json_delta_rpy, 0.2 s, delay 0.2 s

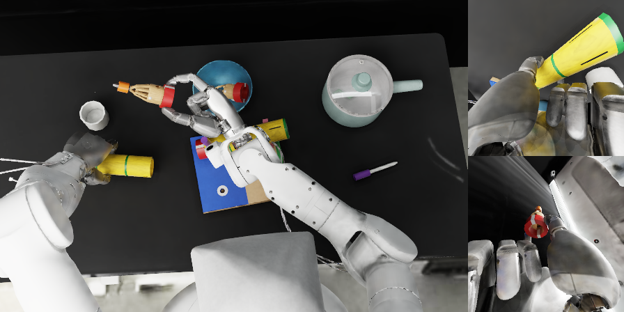R 538 116 260, 20 97 12, -97 18 13, 45, tips -59 -64 200, -56 -121 200, -30 -76 98, -10 -80 92, 9 -86 81. L 475 300 41, -1 0 -100, 98 -19 -1, 45, tips -49 69 195, -50 126 196, -25 80 96, -5 82 91, 13 87 82. Camera 124 27 1283, 26 -3 -96, -11 -99 0

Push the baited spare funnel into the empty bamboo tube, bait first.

{"right": {"grip": 0.39}, "left": {"position": {"x": 0.8, "y": 0.0, "z": 7.8}, "grip": 0.37}}
